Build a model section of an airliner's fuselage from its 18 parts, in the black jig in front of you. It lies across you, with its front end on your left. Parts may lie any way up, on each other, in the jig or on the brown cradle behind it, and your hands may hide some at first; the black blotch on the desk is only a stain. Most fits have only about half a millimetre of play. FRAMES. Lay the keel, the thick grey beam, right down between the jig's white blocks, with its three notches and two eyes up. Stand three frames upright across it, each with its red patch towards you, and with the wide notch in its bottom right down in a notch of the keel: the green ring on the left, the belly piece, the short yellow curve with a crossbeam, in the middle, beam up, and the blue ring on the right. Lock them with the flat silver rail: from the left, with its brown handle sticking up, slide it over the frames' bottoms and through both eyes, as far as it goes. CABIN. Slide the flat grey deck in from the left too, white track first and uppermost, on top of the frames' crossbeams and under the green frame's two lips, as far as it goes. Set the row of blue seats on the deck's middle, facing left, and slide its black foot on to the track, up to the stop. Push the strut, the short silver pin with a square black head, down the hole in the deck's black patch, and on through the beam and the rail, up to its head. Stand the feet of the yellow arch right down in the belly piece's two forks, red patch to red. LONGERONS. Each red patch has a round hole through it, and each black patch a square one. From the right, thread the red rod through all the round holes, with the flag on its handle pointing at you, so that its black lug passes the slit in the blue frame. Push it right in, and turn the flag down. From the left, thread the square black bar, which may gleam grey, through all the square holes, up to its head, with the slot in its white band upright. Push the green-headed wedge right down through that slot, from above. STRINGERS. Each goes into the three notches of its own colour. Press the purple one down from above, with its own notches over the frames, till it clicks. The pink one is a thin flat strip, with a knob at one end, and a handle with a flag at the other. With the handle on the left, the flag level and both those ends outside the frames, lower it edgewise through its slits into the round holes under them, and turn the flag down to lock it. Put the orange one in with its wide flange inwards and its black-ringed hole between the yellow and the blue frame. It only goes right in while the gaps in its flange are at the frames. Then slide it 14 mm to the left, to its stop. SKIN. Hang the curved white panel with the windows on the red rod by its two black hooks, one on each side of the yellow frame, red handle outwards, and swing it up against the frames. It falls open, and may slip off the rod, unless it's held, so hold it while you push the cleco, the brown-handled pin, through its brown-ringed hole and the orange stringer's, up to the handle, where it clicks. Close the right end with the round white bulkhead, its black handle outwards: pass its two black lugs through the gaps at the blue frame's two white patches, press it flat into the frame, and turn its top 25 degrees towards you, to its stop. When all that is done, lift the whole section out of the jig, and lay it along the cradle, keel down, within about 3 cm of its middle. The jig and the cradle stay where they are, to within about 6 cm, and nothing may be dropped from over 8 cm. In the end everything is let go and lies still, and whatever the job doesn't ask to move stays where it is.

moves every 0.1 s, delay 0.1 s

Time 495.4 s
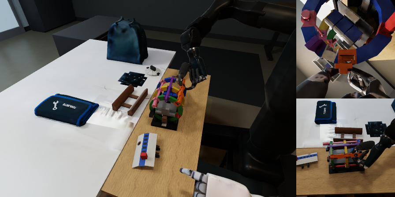C539 R532608397442534426568570479017e582547469 L521609304440549563429431486035e626621267

R502496499
R504496499
R503496500
R501497500
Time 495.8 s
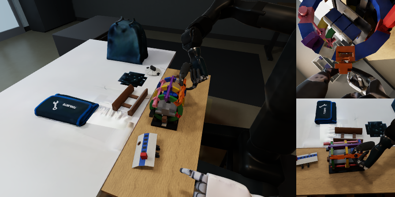C539 R533607397442535426568570480017e583547469 L521609304440549563429431486035e626621267

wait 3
R501501501
R502504503
R502504502
R502503502
R503502503
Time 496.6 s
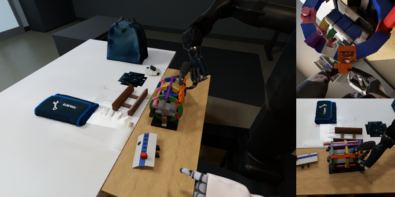C539 R533607398442535427568570479017e583546470 L521609304440549563429431486036e626621267

R502503502
R500504501
R499505500
R499505500
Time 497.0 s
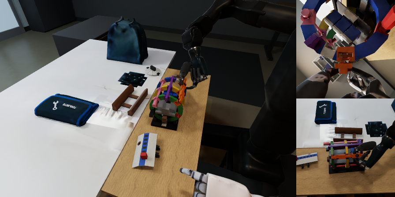C539 R533607398442535427568570479017e583547470 L521609304440549563429431486036e626621267

R499505500
R498505501
R498505501
R497506502
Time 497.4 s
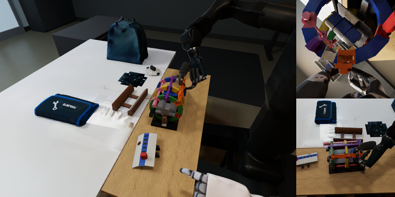C539 R532608399442534426568570479017e583547470 L521609304440549563429431486036e626621267

R497506502
R500500500500500500490
R500500500
hold
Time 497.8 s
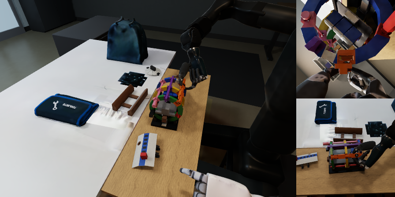C539 R532608398442534426568570479017e583547470 L521609304440549563429431486036e626621267

hold
R500499500
R501497500
R502496500
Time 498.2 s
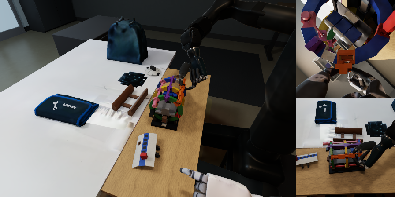C539 R533608398442534426568570479017e583547470 L521609304440549563429431486036e626621267

R503495499
R501497499
R500498500
hold
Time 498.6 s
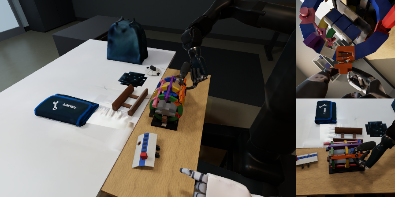C539 R533607398442534426568570479017e583547470 L521609304440549563429431486036e626621267

hold
R500500499
R500502499501501500490
R499503499
R500504499
R499504500
R498504500
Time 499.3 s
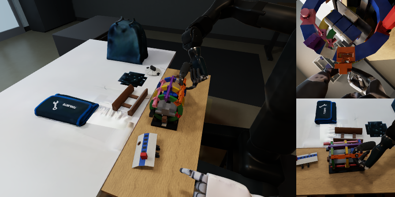C539 R533607398441535427568570479017e583547470 L521609304440549563429431486036e626621267

R497505501
R498505501
R497506502
R497506502
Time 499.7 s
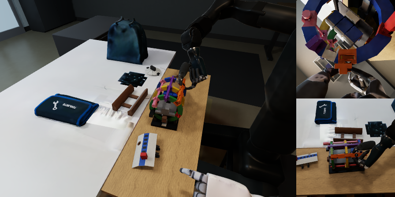C539 R532608398441534426568570479017e583547470 L521609304440549563429431486036e626621267

R497506502
R500500500500500500490
R500500500
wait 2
R501499500
R501497500
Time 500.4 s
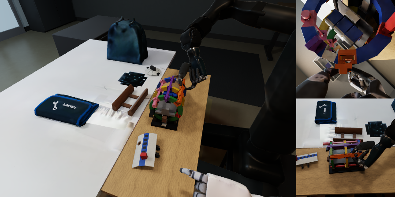C539 R532608397442534426568570479017e583547469 L521609304440549563429431486036e626621267

R502497500
R503496499
R503497499
R501498500
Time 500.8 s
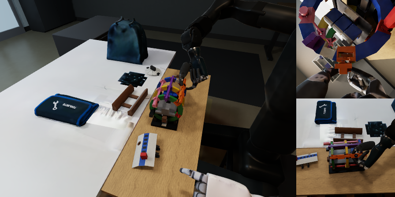C539 R533607397442534426568570479017e583547470 L521609304440549563429431486036e626621267

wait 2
R501501501
R502504502500501499490
R502504502
R502503502500501498490
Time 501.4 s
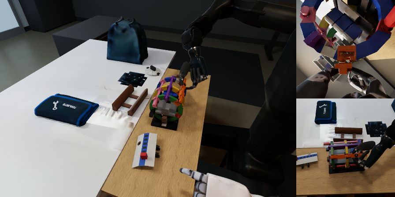C539 R533607397442534426568570479017e583546470 L521609304440549563429431486036e626621267

R502502502
R501503501
R500504501
R500505501
R499505501
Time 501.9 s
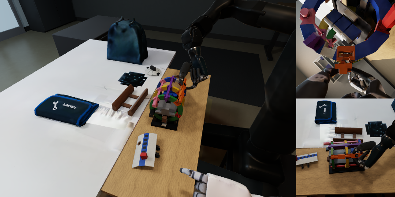C539 R533607398441535427568570478017e583547470 L521609304440549563429431486036e626621267

R498505501
R498505500
R498505501
R498505501
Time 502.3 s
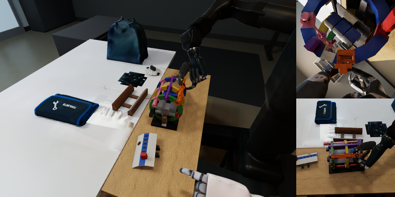C539 R532608399441535427569569478017e583547470 L521609304440549563429431486036e626621267

R497505502
R497504501
R497504500
R498504500
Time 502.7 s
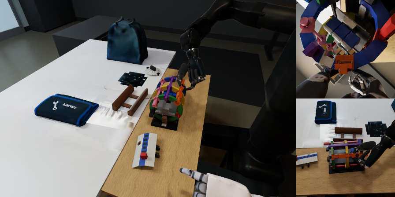C539 R531610399441535428569569478017e583548470 L521609304440549563429431486036e626621267

R497504501
R497505501
R498504501
R499504501
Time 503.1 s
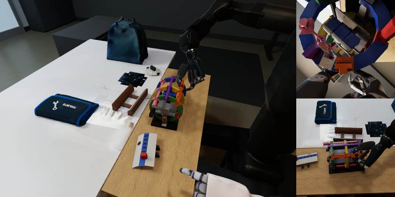C539 R531610399442535427569569478017e582549469 L521609304440549563429431486036e626621267

R499504502
R499503502
R499503502
R499503502
R499503502
R500500500
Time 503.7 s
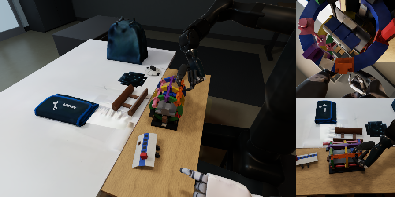C539 R531610399442534426569569478017e582549469 L521609304440549563429431486036e626621267

hold
hold
hold
R500498500500500500490
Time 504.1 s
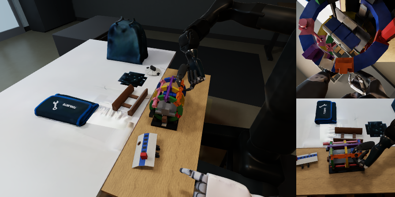C539 R531610399442535426569569478017e582549469 L521609304440549563429431486036e626621267

R499496500
R499497500
R499498500
R499498500
R500498500
R500498500
R500498499
R500498499
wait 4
R500499499499500501530
R500499499499500501530
R501499499500500500521
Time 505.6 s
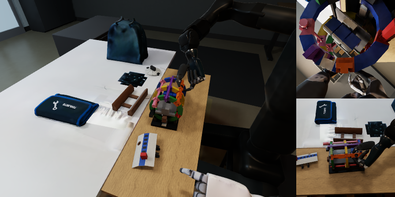C539 R530610399441535427569569478035e582549469 L521609304440549563429431486036e626621267

R502500499500500500506
hold
hold
hold
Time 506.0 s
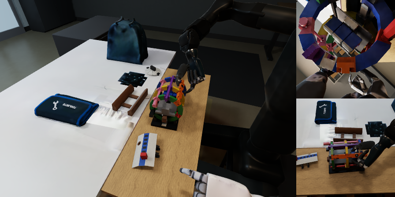C539 R530610398441535427569569478038e582549469 L521609304440549563429431486036e626621267

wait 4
R508496510
R517491519
R517488522496503498460
R514487519492505497460
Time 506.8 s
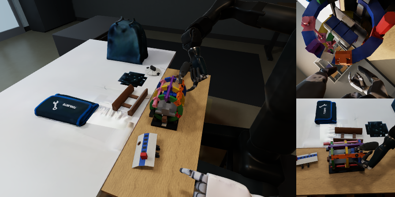C539 R534608402441534427569568476027e586548472 L521609304440549563429431486036e626621267

R508490509488507495486
R504494501485509492500
R500496497484510491500
R499496497484510492500e511526508
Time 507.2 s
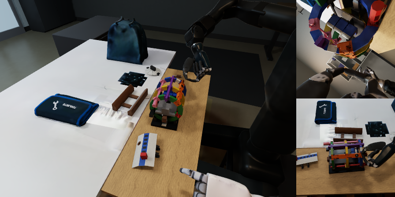C539 R537603403436526428571555456000e592551478 L521609304440549563429431486036e626621267

R498496499485510492500e512527508
R498498500484510491500
R498499501485510490500
R497498501485511490500
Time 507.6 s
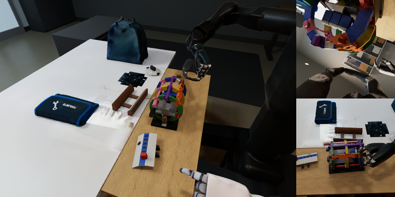C539 R536601402429520432569535437000e596559480 L521609304440549563429431486036e626621267

R496497502485511491500e513524505
R497497502486510491500e514526504
R498499503485510489500
R498499503485510489500
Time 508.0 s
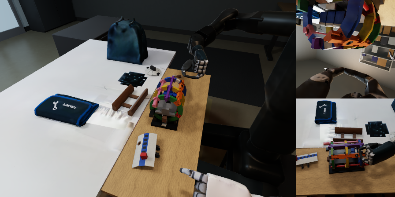C539 R534598403422516440562512423000e599566481 L521609304440549563429431486036e626621267

R497500504486511489500
R497499504486510489500
R497499505486510489500e513522501
R496500506486510489500e514523501
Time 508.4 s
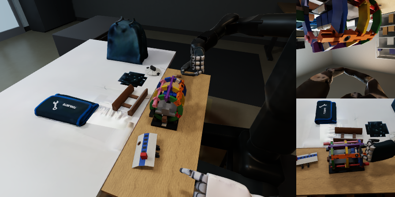C539 R532597404417517447552491415000e602571482 L521609304440549563429431486036e626621267

R497501506486510489500
R498502506486509489500
R498502506486509488500
R497502506486509488500
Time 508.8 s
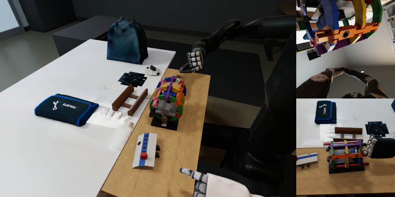C539 R530596407413522456534464413000e607577482 L521609304440549563429431486036e626621267

R497503506487508488500
R497503507487508488500
R497503507487509488500e512517498
R498504507487508488500e513518497
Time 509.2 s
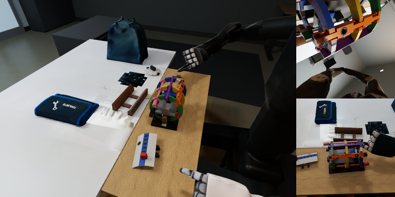C539 R528596409412529462519447417000e610581482 L521609304440549563429431486036e626621267

R499505507486508487500
R499506507486508487500
R499505506486507487500
R499505507486507487500
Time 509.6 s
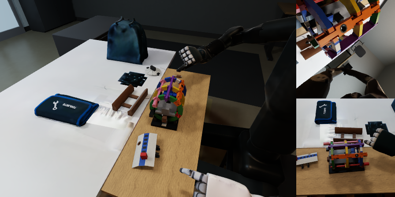C539 R527598413415540466496430429000e614586482 L521609304440549563429431486036e626621267

R499505507488507489500
R499505506489507490500
R499504504491505492500
R500504504491504492500e507512496
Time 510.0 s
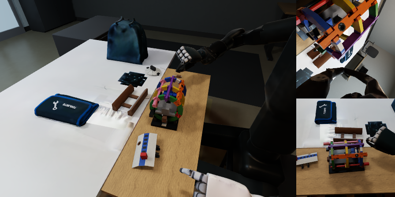C539 R527599415418547467479422441000e617589481 L521609304440549563429431486036e626621267

R499505505490505490500e508513495
R500505503490504491500
R501503500495502496500
hold
